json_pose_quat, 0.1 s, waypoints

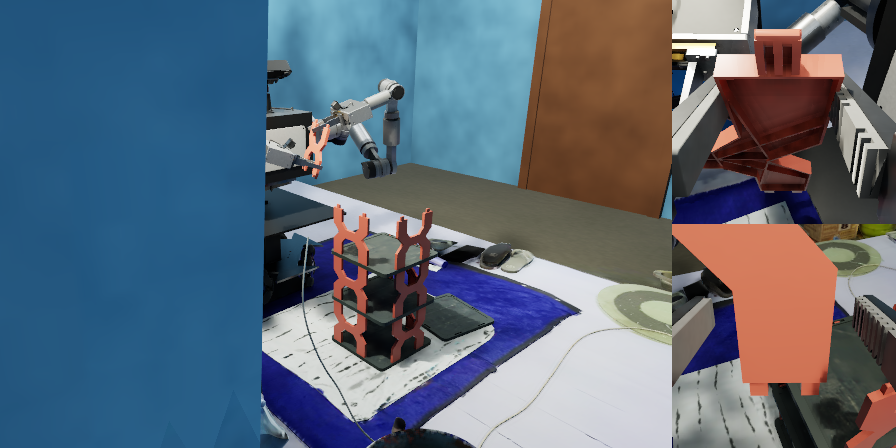R 355 -66 590, 35 87 -34, 93 -37 0, 56. L 266 5 681, -34 -88 -33, -93 36 0, 36. Camera 1500 -998 938, -70 62 -34, 66 75 0
{"right": {"position": [0.355, -0.066, 0.590], "rotation": [0.321, -0.678, -0.459, -0.476], "gripper": 0.056}, "left": {"position": [0.266, 0.005, 0.681], "rotation": [0.477, 0.461, -0.674, 0.326], "gripper": 0.036}}

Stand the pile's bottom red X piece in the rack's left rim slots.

{"right": {"position": [0.347, -0.087, 0.619], "rotation": [0.320, -0.678, -0.460, -0.475]}, "left": {"rotation": [0.477, 0.462, -0.672, 0.327], "gripper": 0.001}}
